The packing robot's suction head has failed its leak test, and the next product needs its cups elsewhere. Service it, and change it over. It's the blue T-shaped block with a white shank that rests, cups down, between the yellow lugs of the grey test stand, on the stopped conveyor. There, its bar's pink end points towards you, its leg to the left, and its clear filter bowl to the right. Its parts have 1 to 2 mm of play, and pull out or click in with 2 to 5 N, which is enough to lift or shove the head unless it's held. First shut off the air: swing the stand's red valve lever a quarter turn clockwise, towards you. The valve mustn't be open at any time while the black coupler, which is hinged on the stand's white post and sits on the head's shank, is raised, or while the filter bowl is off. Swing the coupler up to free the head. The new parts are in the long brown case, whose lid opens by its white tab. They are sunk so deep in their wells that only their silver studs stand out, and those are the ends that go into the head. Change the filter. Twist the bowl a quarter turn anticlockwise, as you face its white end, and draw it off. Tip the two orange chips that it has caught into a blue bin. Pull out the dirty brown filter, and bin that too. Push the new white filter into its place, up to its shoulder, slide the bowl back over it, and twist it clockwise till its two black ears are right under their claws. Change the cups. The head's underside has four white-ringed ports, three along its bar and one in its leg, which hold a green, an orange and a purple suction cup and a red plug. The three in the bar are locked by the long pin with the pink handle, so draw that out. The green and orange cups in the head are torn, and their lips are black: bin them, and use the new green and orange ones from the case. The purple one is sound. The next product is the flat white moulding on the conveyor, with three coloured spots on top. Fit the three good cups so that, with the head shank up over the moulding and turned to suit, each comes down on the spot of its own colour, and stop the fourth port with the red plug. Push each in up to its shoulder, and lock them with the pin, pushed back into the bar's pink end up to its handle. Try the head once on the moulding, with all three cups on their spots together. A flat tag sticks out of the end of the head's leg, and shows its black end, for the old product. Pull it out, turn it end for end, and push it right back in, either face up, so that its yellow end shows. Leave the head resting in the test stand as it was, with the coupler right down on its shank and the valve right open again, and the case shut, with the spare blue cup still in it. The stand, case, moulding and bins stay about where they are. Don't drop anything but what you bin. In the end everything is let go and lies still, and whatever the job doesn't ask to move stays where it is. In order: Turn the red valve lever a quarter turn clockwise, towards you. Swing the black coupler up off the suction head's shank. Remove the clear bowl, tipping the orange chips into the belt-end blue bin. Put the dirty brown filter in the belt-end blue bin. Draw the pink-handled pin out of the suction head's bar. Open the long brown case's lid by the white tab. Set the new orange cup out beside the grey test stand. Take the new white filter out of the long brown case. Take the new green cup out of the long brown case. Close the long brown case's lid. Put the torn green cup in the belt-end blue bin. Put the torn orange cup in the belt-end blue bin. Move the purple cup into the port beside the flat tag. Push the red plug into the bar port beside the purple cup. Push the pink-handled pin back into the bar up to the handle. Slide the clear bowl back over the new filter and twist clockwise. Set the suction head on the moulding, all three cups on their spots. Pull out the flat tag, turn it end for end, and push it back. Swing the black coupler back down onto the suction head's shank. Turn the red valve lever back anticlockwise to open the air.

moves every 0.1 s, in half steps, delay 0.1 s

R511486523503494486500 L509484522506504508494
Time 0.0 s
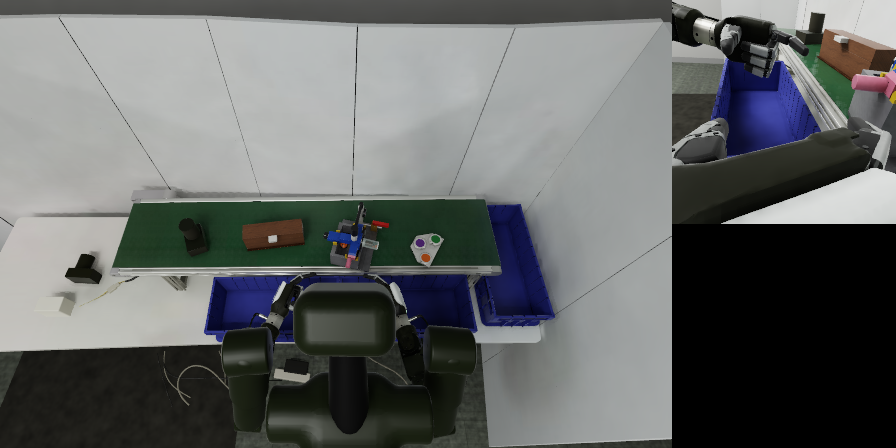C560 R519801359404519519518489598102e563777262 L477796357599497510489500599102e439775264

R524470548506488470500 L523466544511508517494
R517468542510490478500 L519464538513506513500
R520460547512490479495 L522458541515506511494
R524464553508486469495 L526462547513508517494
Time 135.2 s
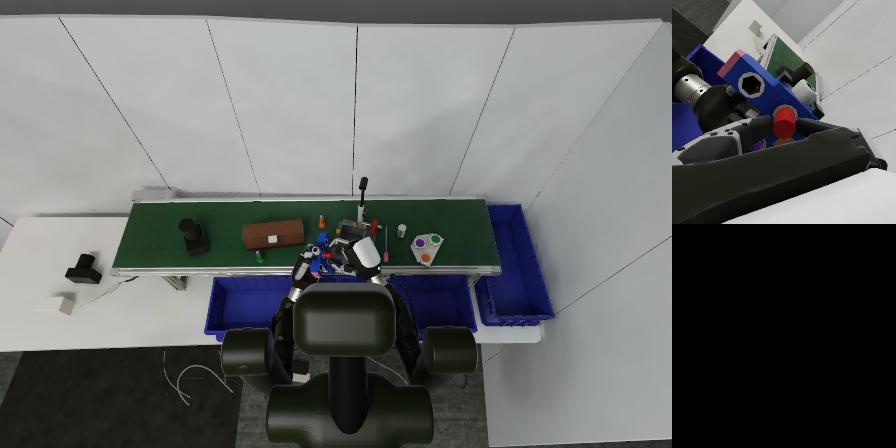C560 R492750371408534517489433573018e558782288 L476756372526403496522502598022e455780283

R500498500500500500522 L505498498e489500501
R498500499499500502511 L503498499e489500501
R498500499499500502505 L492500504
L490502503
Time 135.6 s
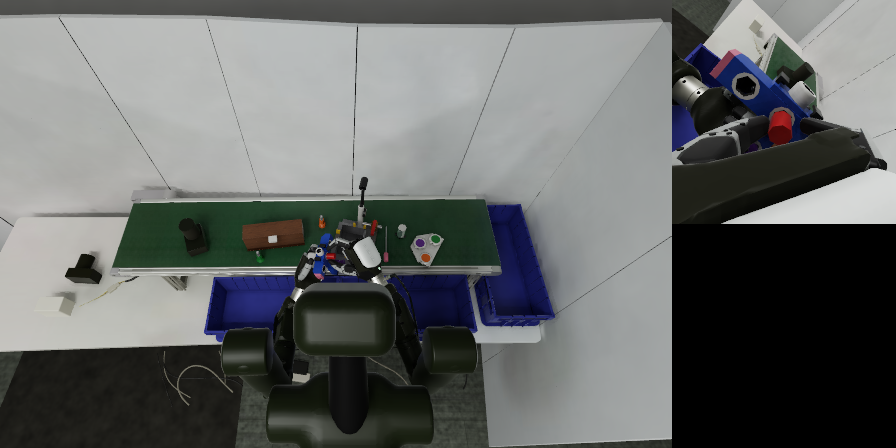C560 R492750371408534517488433573027e558782288 L478756371525403495524501597022e455780283

L492502504
L495502502
R523488495 L497502503
R546480490
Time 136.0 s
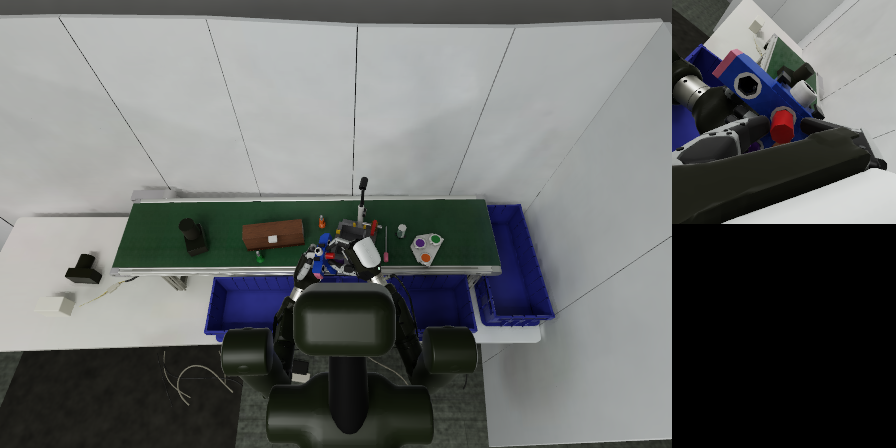C560 R492750370407534517489433573027e559782288 L478756371526404495523501597022e455780283

R558482490501500496500
R561492495503500492500
R552512501508496484500 L482508504501500515490e449500506
R544532507513492473500 L466518507502500530490e418498510
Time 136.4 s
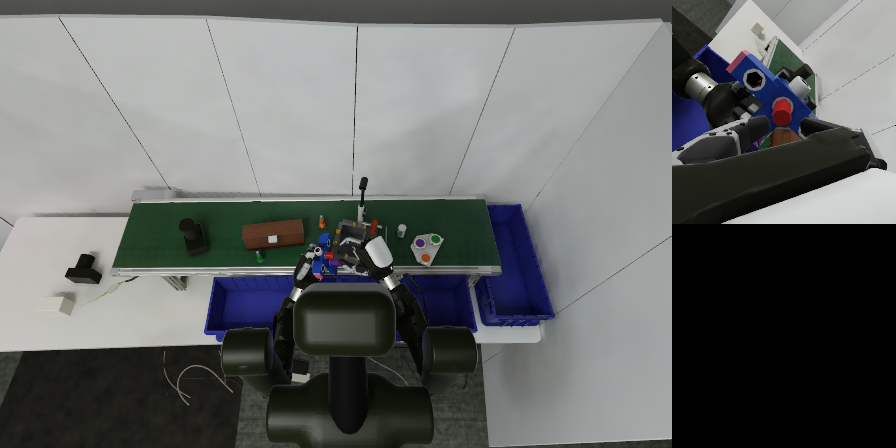C560 R501747369408535516486432572027e567781288 L477756372527404495523501597022e453780283

R537546510515490467500 L454524510505500542490
R535548514518490466500 L454524510504500544490
R535550514518490466500 L454520510505498542490
R537552517519490464500 L452520511505498542490
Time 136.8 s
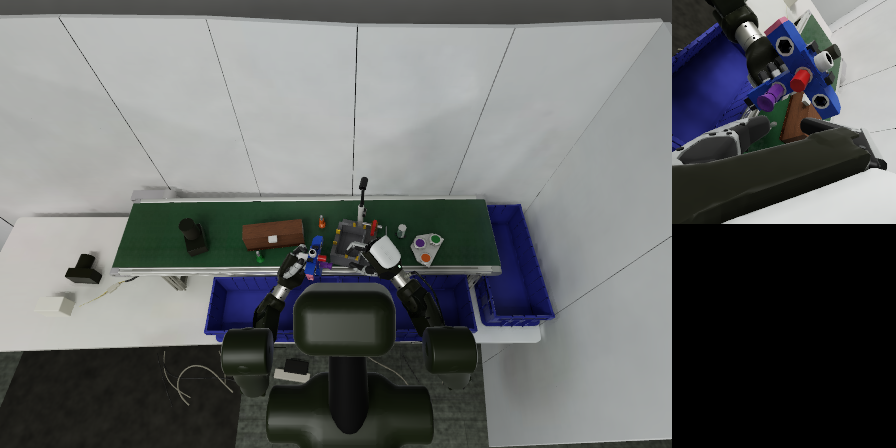C560 R508755370416552514467429563027e580778292 L469761373551414493522505597022e437778285

R537550517519490464500e583462541 L452520511503498541490
R535548516518490466500e586456544 L452520511503498541490
R533552513517488463500 L452520511505498542490
R532552513517486463500 L452518511505500542490
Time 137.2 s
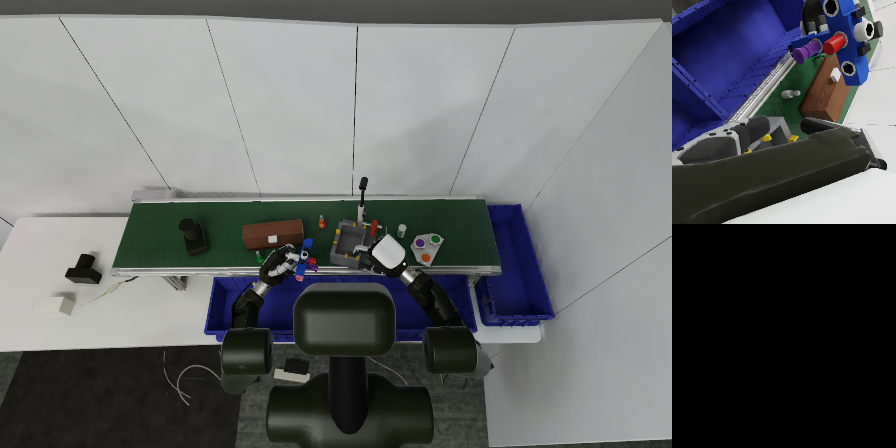C560 R514765372429568517447432551027e594772298 L461765375573432492520509598022e424775287

R532550513518488466500 L452520511505498542490
R533548513518488466500e558452541 L452520511505498542490
R532548511515488467500e559446545 L451520513503498541490
R535550514519488464500 L449518512503498541490
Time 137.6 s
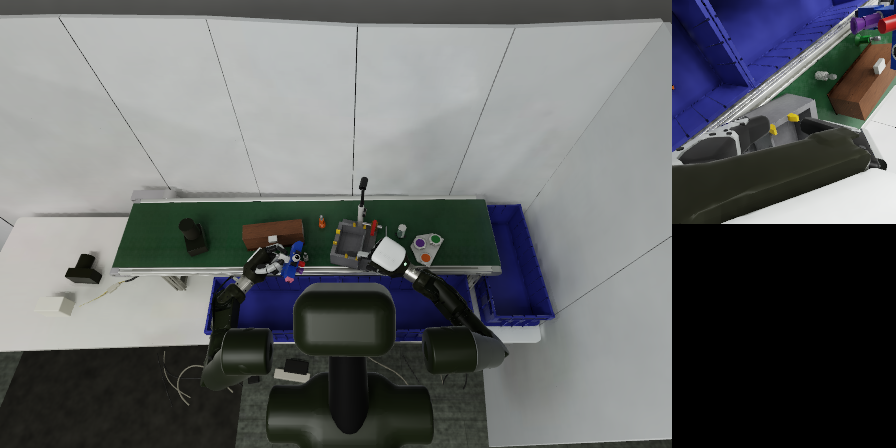C560 R519775374444580521429441537027e603766305 L452770377589456490517512598022e413770289

R533550513518488466500 L449518512505498540490
R532548513515488467500e530460536 L452516511505498540490
R532548513516488465500e533456539 L451516513505498540490
R533548513519488464500 L451516513505498542490
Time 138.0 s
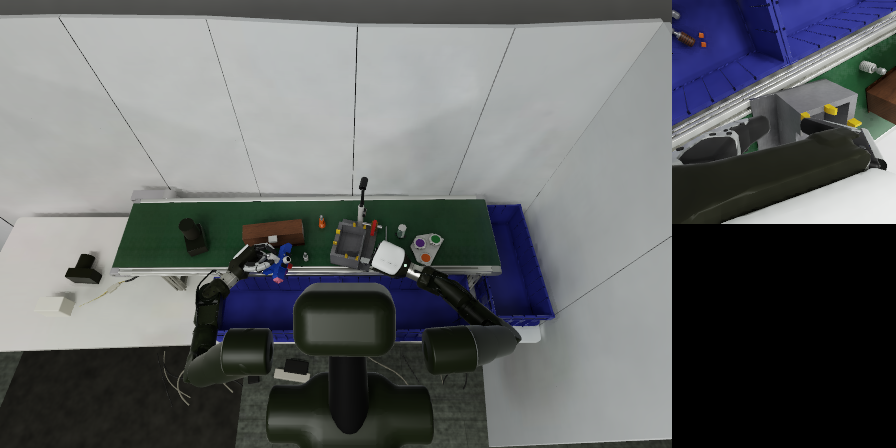C560 R525785376462589527414456525028e609759311 L443774378598483490513514598022e403764291

R532548513518488466500 L454516512505500542490
R532548513517490468500e516468533 L456516510505500540490
R532548511515490467500e517464536 L456516510505500540490
R534546512516488465500 L456514512505498540490
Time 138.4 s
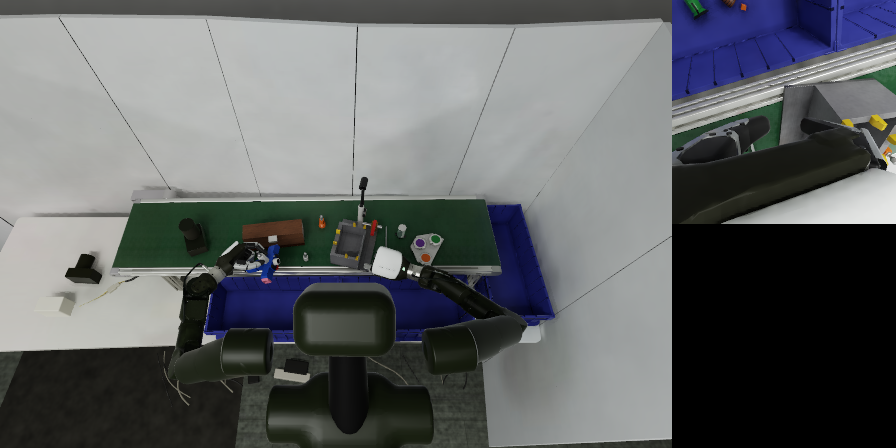C560 R530795378481591537404475513028e613754316 L434779380599512490508515599022e396758292

R520526509509492480500 L456514512505498540490
R507508504502498494500 L456516512503498541490
R503500503e508478520 L472508507502500524490
Re509474522 L477506507504500520490
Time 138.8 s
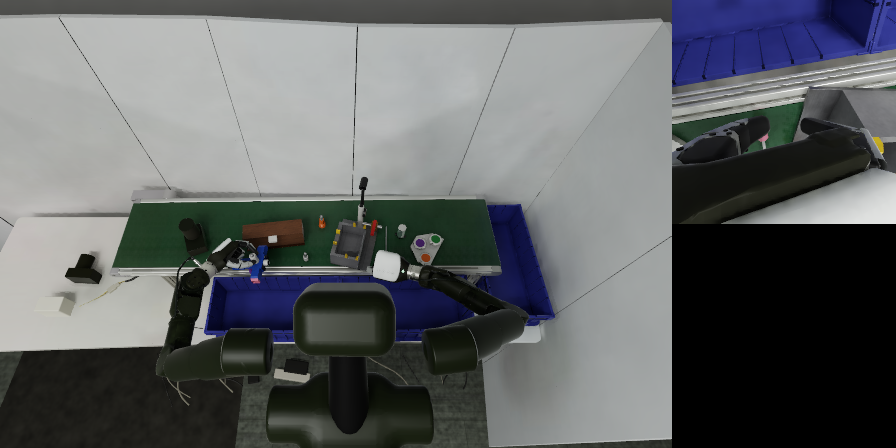C560 R533800379490591541401485508028e614751320 L426782382592538491504514599022e391752293

R504500501 L474510508502500524490
L472510507502498524490
L480502508503498516490
L485502506502498513490
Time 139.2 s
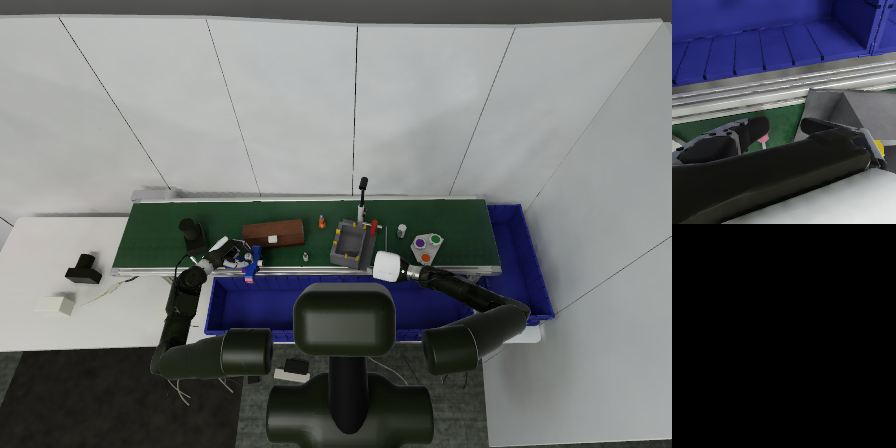C560 R533800379490591541401486507028e615748322 L422784383586551491503513599022e389750293

Re506482515 L485506506502498513490
Re505482516 L483506507502498513490
L483504507502498513490
L483504507502498513490
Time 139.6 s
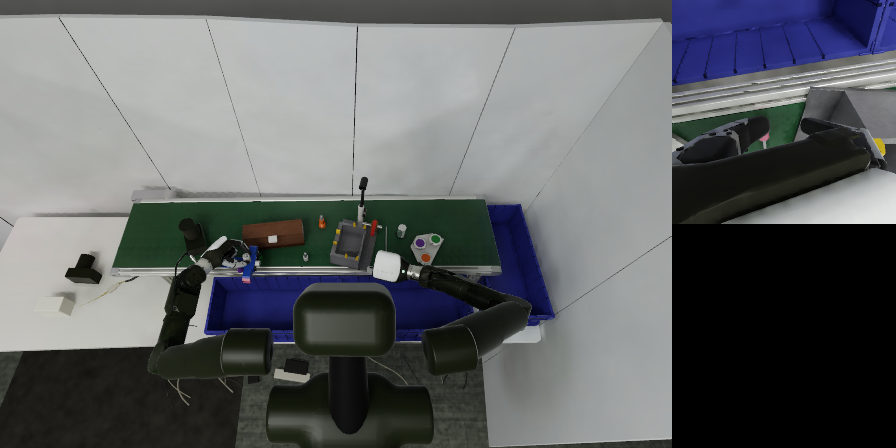C560 R533800380491590542401486508028e615746324 L420786383581558492501512599022e388749293

L483502507502498513490
L488502504501498509490
L492498504
L495498502
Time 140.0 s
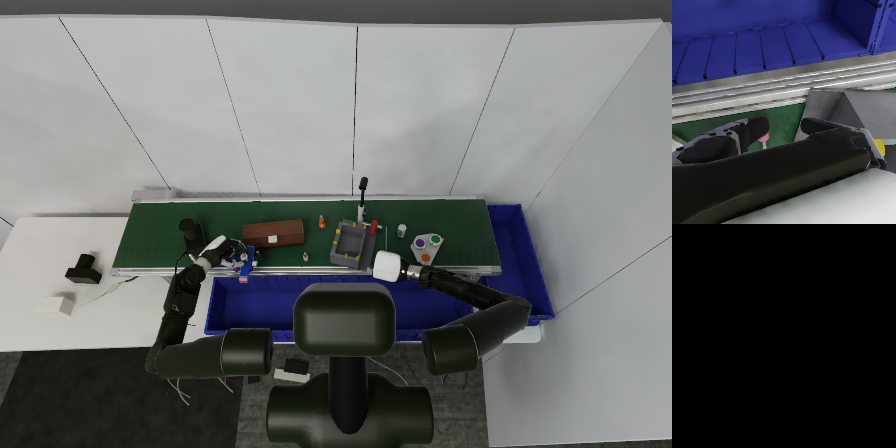C560 R533800379490590542401486508028e615746324 L418787384578563492500512599022e387748294

L495498502
L494498504
L494498504
L495500502
hold
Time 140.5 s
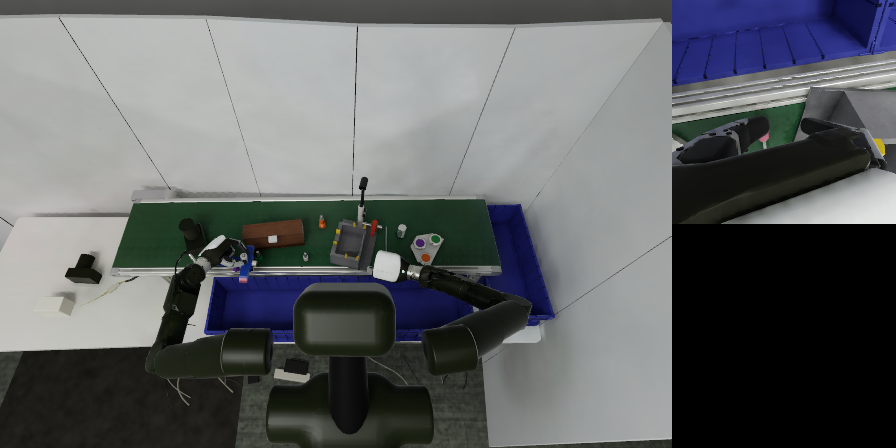C560 R533800379490590542401486508028e615746324 L417786384577563493500512599022e387747294

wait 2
L510500508
L517502512499500496490
L525500515500500494490
L524500510500500494490
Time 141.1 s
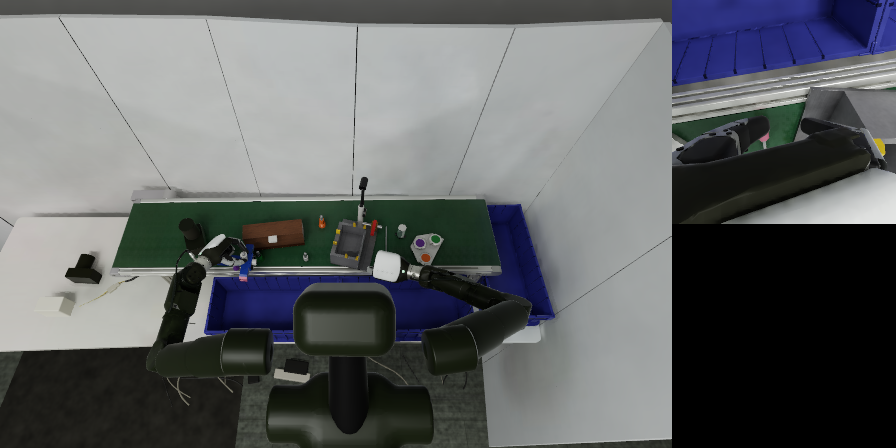C560 R533800379490590542401486508028e615746324 L418786386577563493499512599022e387748295

L519502506
L517504506499500496490
L516508508
L515510507499500496490
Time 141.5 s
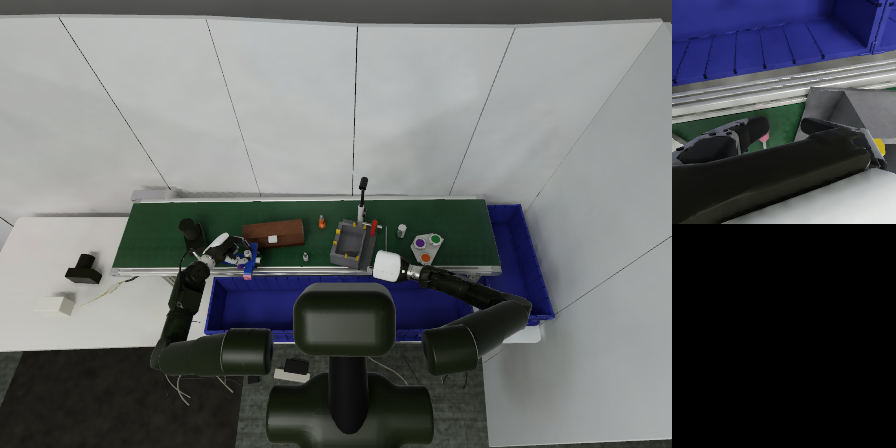C560 R533800379490590542401486508028e615746324 L421787387579561494499512599022e389749296

L513512505
L508508503
L506504502
L504502501
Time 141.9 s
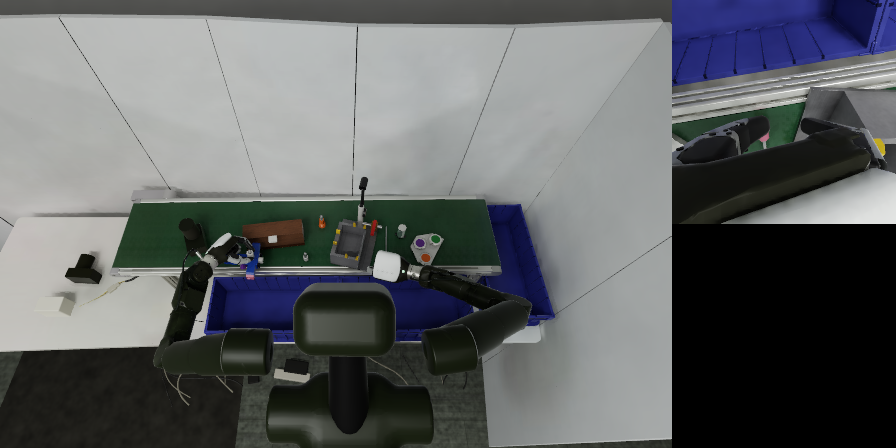C560 R533800379490590542401486508028e615746324 L422788388580560494499512599022e390751297

L504502499
L504502499
L504502499
L504500499
hold
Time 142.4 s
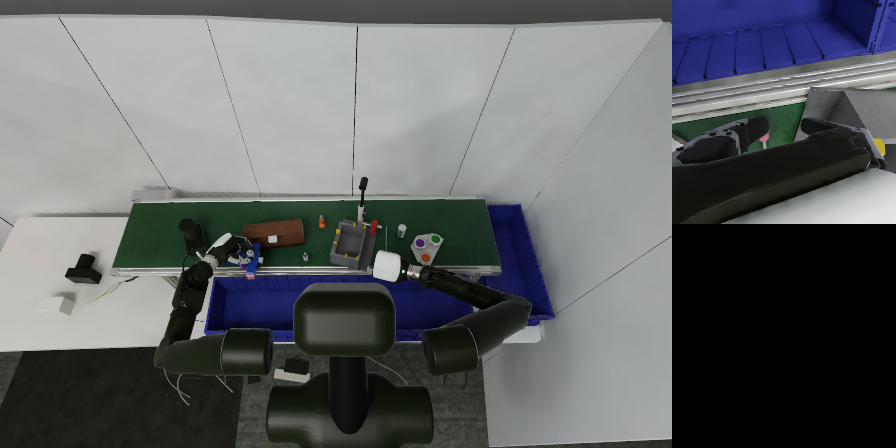C560 R533800379490590542401486508028e615746324 L422789388580560494499512599022e390751297

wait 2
L504502499501502496490
L504506499
L502512501
L500514500
L500512500
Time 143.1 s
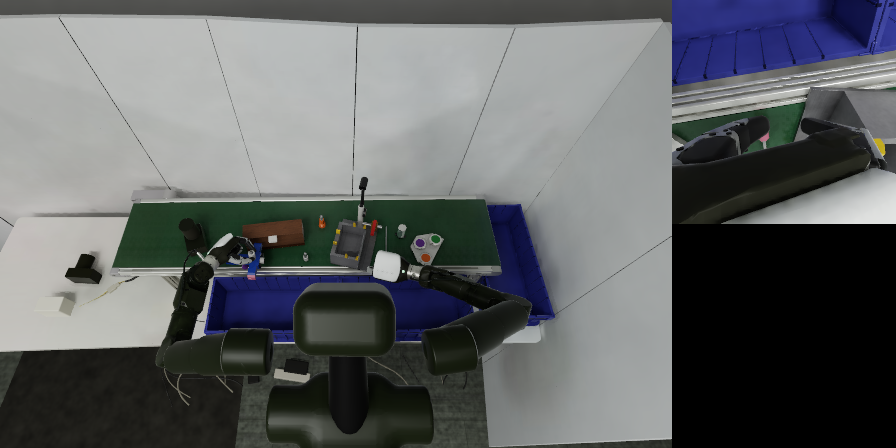C560 R533800379490590542401486508028e615746324 L423790388581559493500512599022e391752298

L500514500
L500514500
L498514499
L498514499
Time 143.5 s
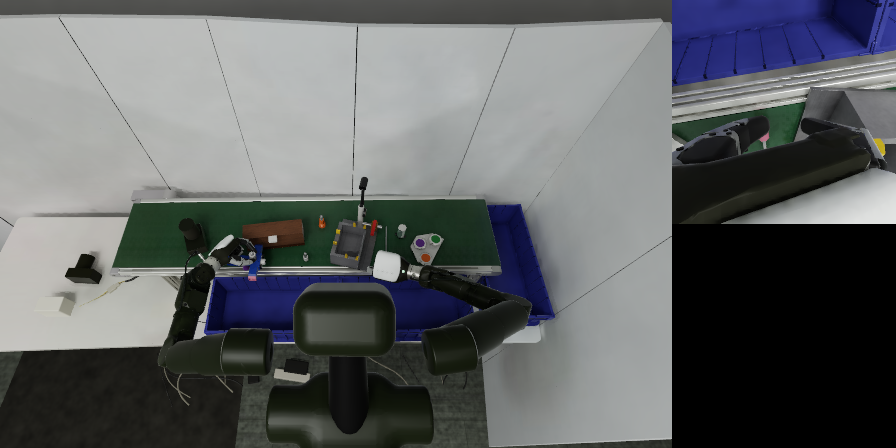C560 R533800379490590542401486508028e615746324 L423792388581559493500512599022e392753298

L498516499
L500516500
L499518497
L497522497
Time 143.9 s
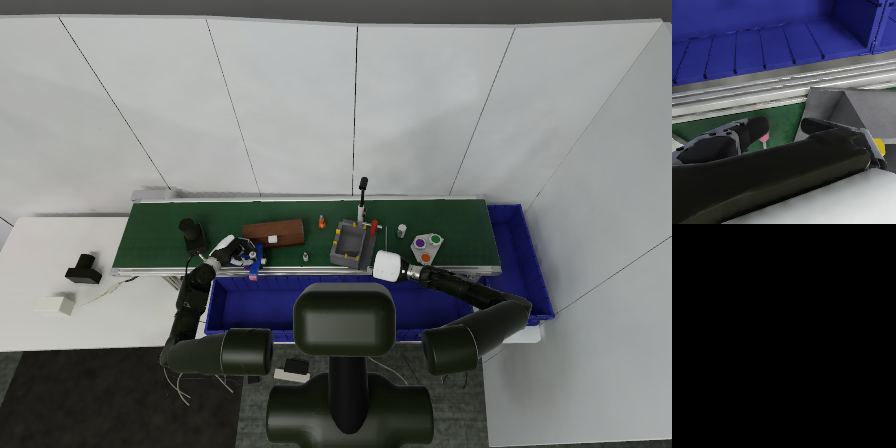C560 R533800379490590542401486508028e615746324 L423793389581559494500510599022e393753298

L499518497
L499518496
L500518494
L499518491
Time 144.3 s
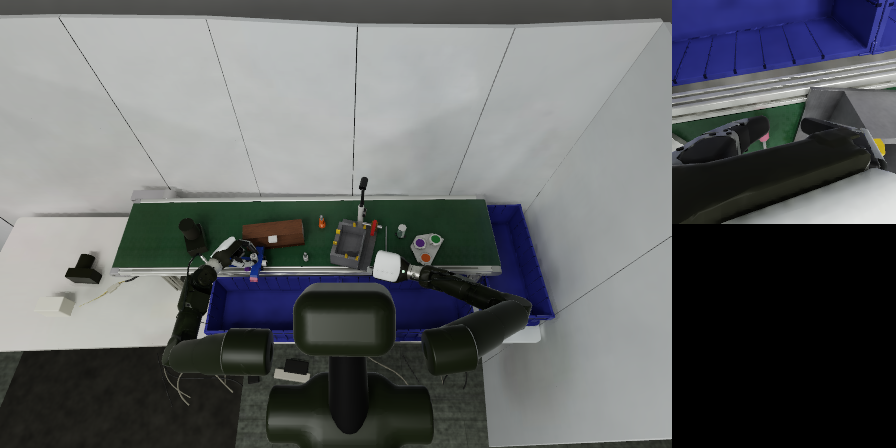C560 R533800379490590542401486508028e615746324 L424796389581559494500511599022e393754299

L497520490
L497518490
L496516492
L500500500500500500490
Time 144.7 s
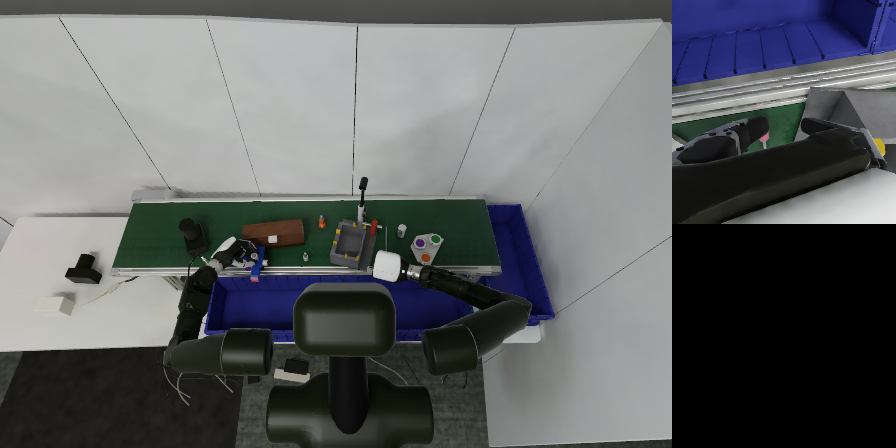C560 R533800379490590542401486508028e615746324 L424796389581558494500509600022e394755299

hold
L499504497
L499506496
L501512492
L499518489
L499520489
L500522487
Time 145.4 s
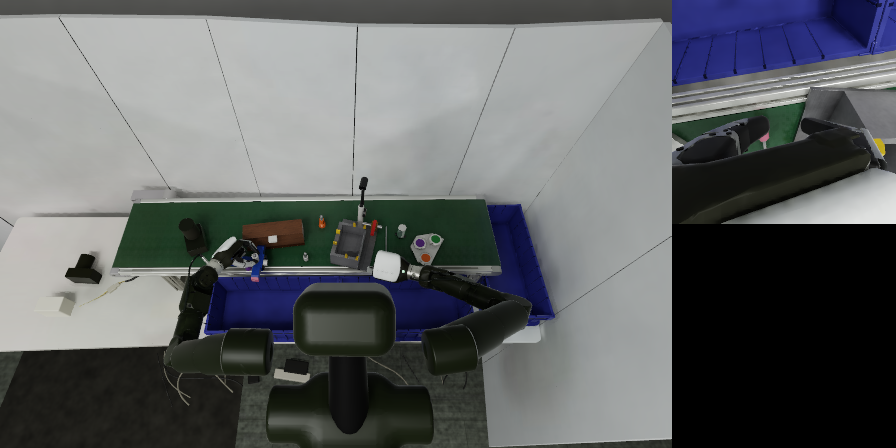C560 R533800379490590542401486508028e615746324 L424796389581558495501508600022e394755299

L499526485
L499528485
L500532481494498500490
L500500500500500500490
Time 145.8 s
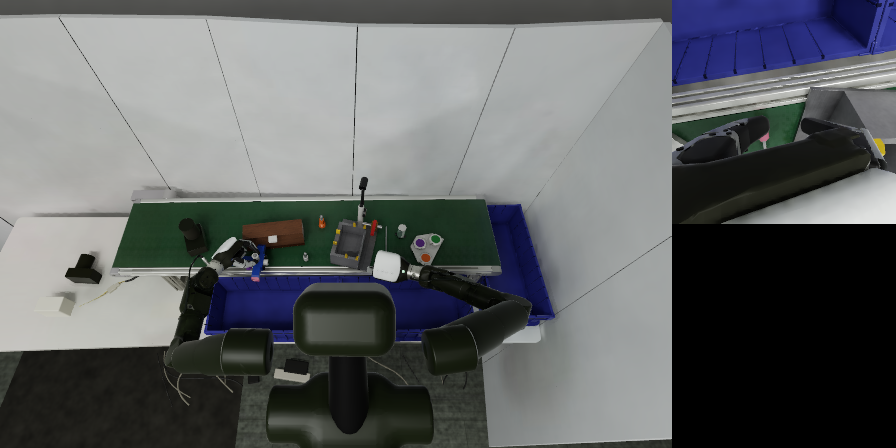C560 R533800379490590542401486508028e615746324 L425796389581558496501505600022e395756298

hold
L501506498
L499508496
L498508495
L498486495
L498466495
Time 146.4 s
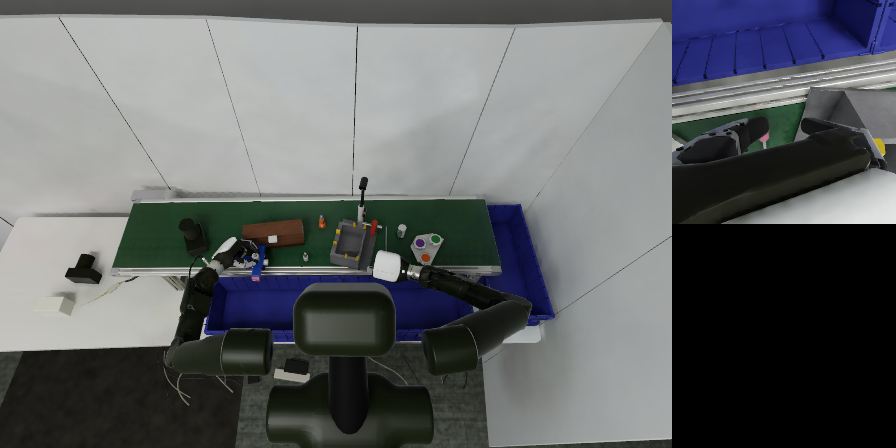C560 R533800379490590542401486508028e615746324 L425796389581558496501505600022e395756298

L499448496503502503490
L493438502508504507490
L491436501511510512490
L489438501513514517490
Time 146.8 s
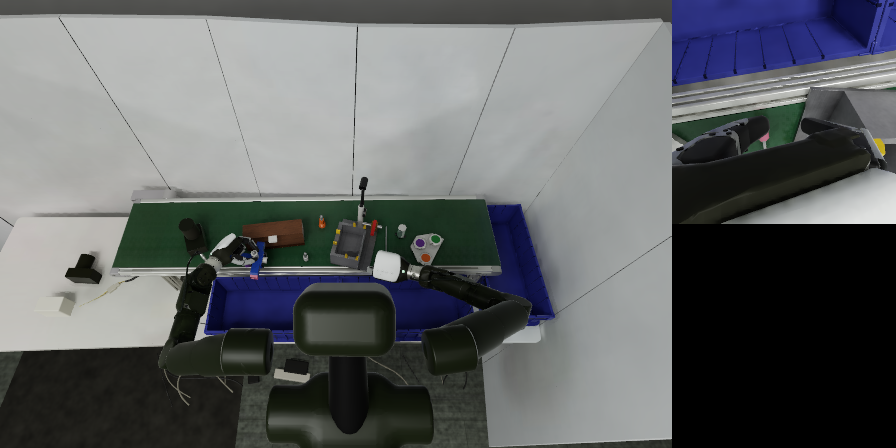C560 R533800379490590542401486508028e615746324 L425788388579561495504504600022e391752297

L487438502516514520490
L487436502518516521490
L491440501517516518490
L491448501516514516490
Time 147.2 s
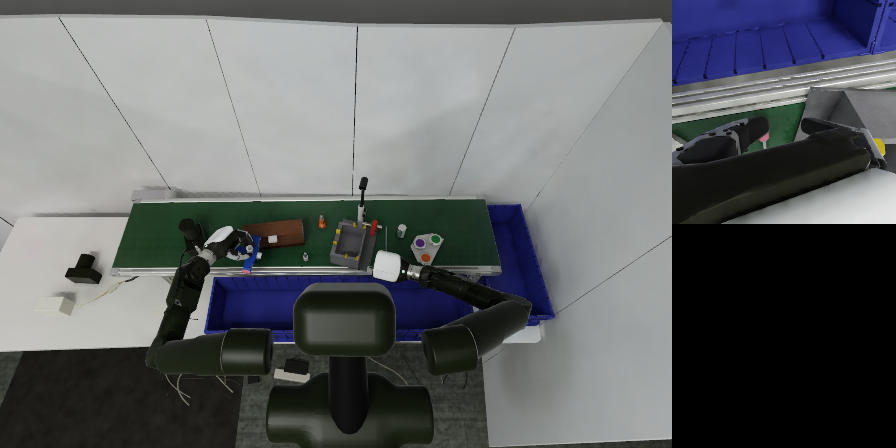C560 R533800379490590542401486508028e615746324 L423778388570571493513496599022e386746297

L496460501514512515490
L497468501514512515490
L502472501514514515490
L504474501516514516490
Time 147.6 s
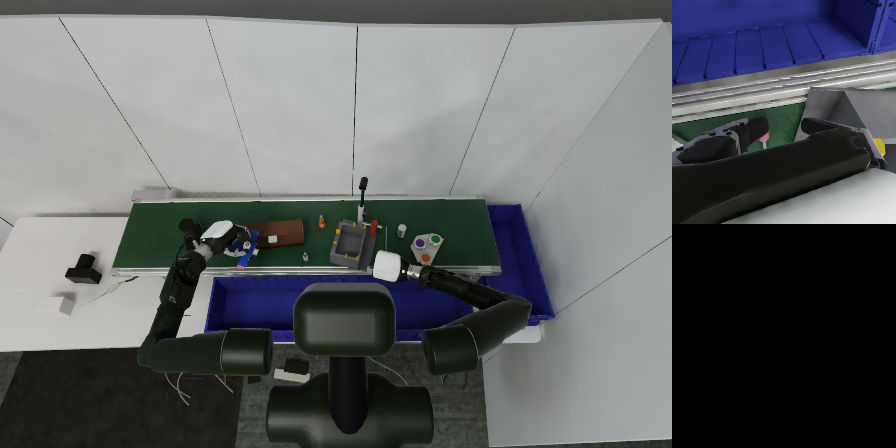C560 R533800379490590542401486508028e615746324 L423771388562578494523490597022e384742297

L506478502517514518490
L510482501517514518490
L513488500517516518490
L515490499517518518490
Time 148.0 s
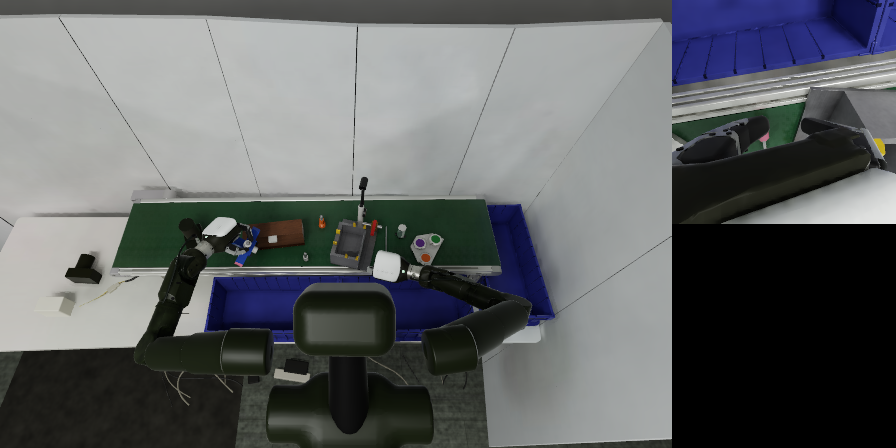C560 R533800379490590542401486508028e615746324 L424769388551586497534484593022e382740298

L519496500517518518490
L521500501519518519490
L525504500520518522490
L528508499520520522490e493486508
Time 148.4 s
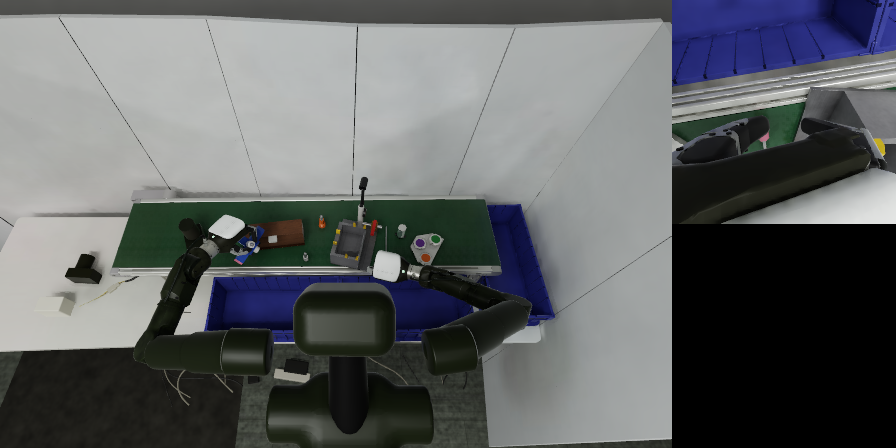C560 R533800379490590542401486508028e615746324 L427770388537593502547480586022e382739299

L535514497521522520490e492484510
L533518496519522524490
L533522496519522525490
L539524498521522524490
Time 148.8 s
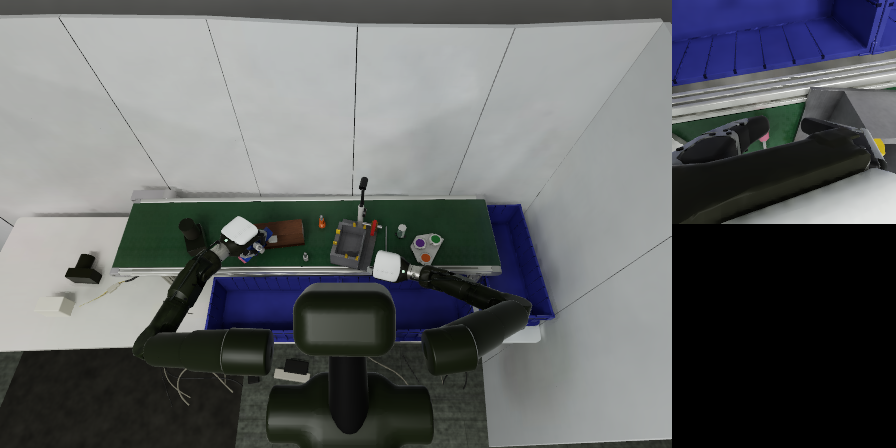C560 R533800379490590542401486508028e615746324 L432774387521597510562479575022e382739300

L540522499521520520490e499494516
L537522496518518517490e496486518
L528522497517518518490
L525520502517516518490
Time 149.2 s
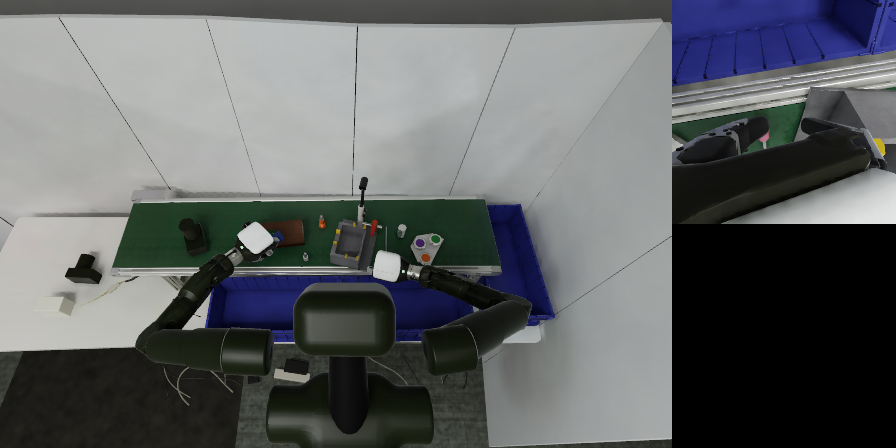C560 R533800379490590542401486508028e615746324 L439780386508597521576481562022e383739303

L529520501515516518490
L534520499516516516490e503496522
L534518501518518517490e500492523
L532520500517518518490
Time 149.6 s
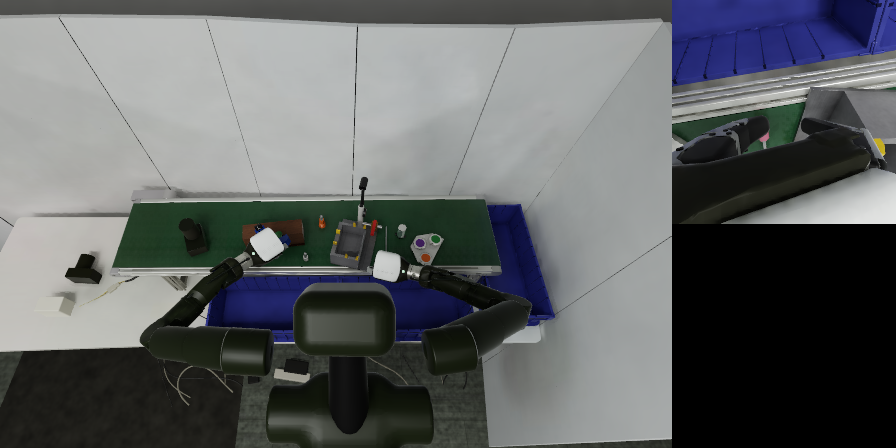C560 R533800379490590542401486508028e615746324 L444785386497595531585486551022e384741305

L527516503516514516490
L527512503513512511490
L522508503512510508490e503498516
L513502505509504505490e499492515
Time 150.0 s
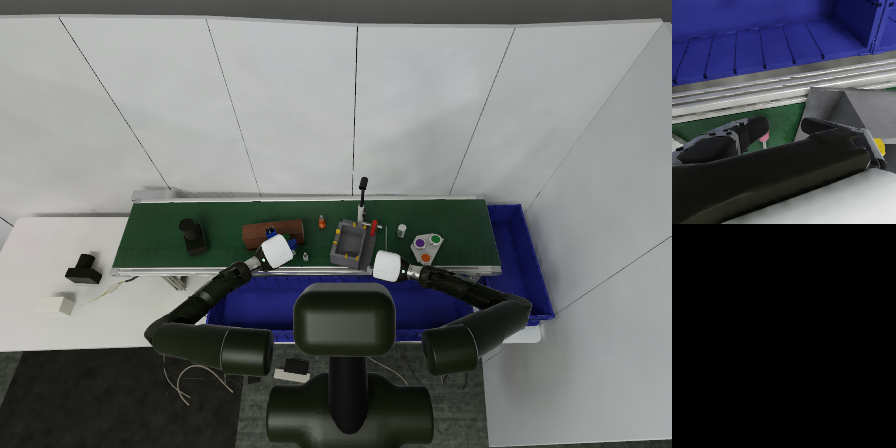C560 R533800379490590542401486508028e615746324 L448790386489591540591492541022e385741308

L509500503507504504490
L509502505508504507490
L511504506508506507490
L511504506509506505490
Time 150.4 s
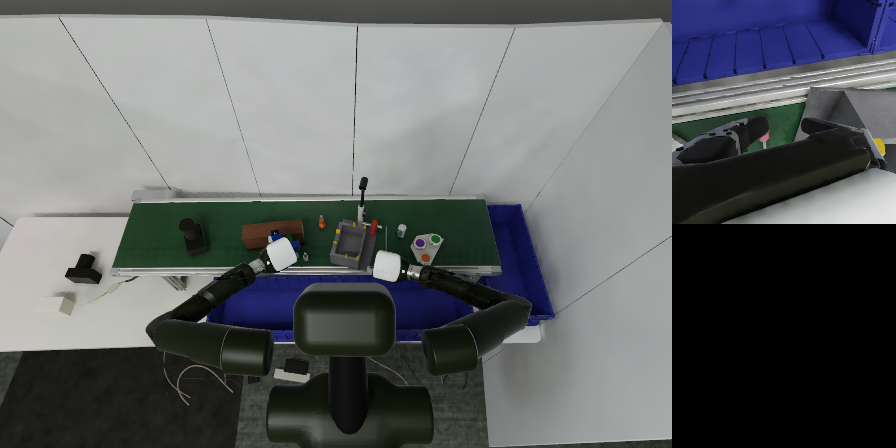C560 R533800379490590542401486508028e615746324 L450791385486589544593496537022e386741310

L511504504509506505490
L507500504506502502490
L502496505
L500494506
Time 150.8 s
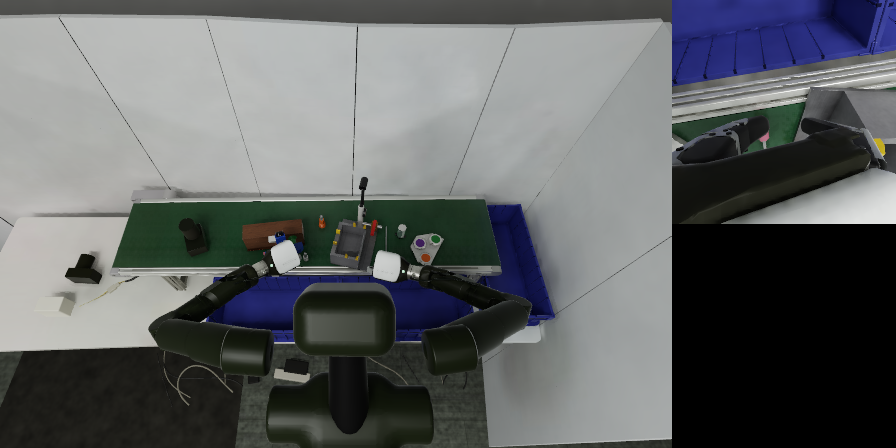C560 R533800379490590542401486508029e615746324 L452793385485587547594498534022e387742311

L500494506
L499494508e497492508
L500494506e498492506
L501496504
L497496503
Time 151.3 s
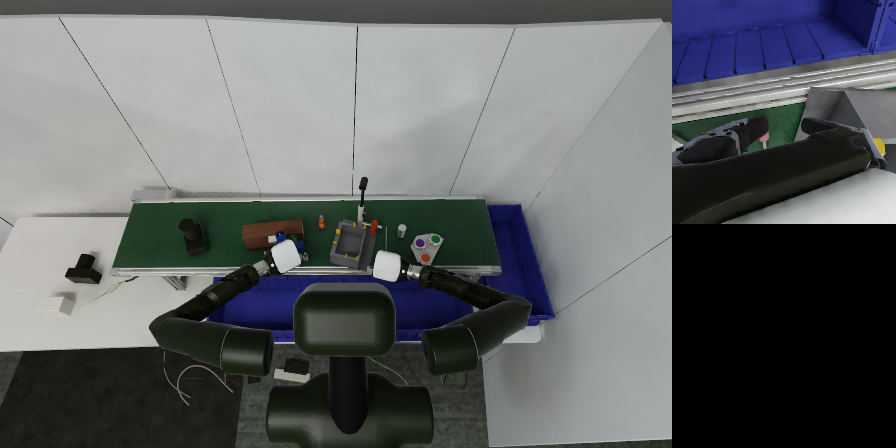C560 R533800379490590542401486508029e615746324 L452793386486586548594497534022e387742311

hold
hold
hold
hold
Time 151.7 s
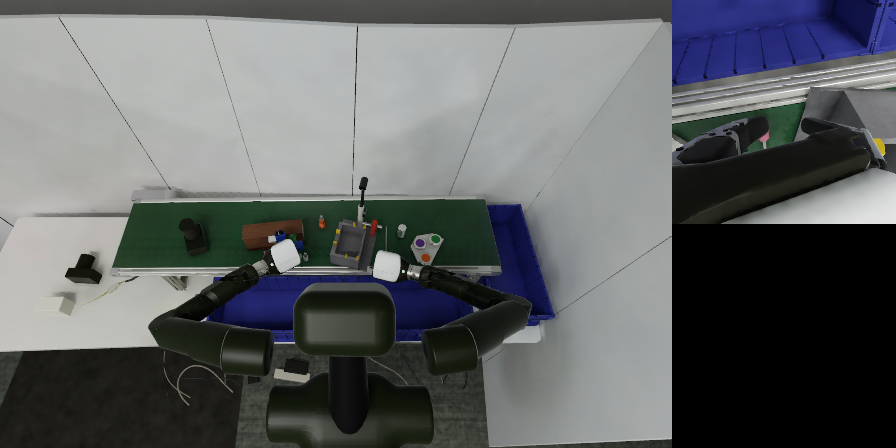C560 R533800379490590542401486508029e615746324 L452792386485586548594496534022e387742311

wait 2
L521500501
L539500503502502501490
L553498505
L556496504
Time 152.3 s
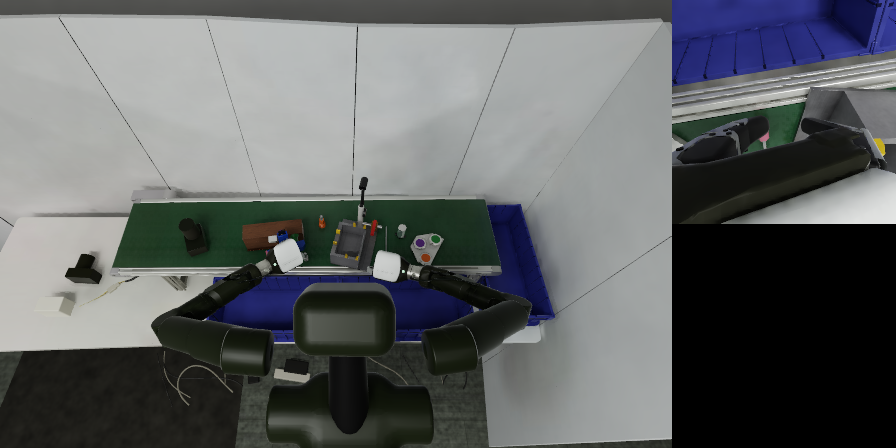C560 R533800379490590542401486508029e615746324 L455792387484586548594497535022e388743313

L537496504503502499490
L531498502
L528500503
L529500501503502499490
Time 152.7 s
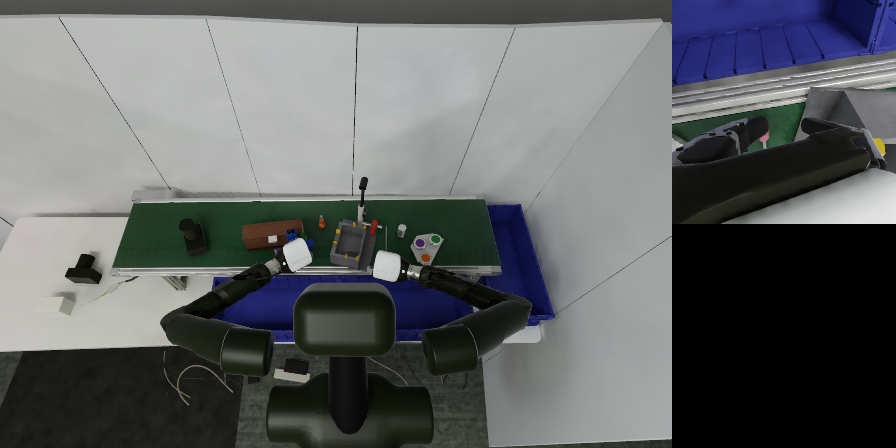C560 R533800379490590542401486508029e615746324 L462792387485586549594497534022e392746315

L525498502
L519498500
L516504501
L516506501
